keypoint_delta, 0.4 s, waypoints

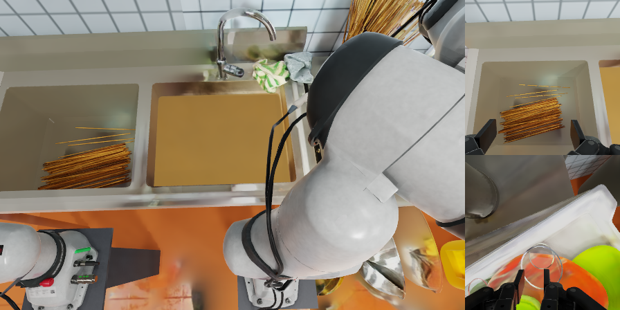R 543 636 414, 9 99 6, 96 -7 -27, 27. L -564 493 343, -1 89 45, 100 1 1, 90. Camera 882, 0 94 35, 100 0 0

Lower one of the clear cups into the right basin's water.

R509520507499501496507499493
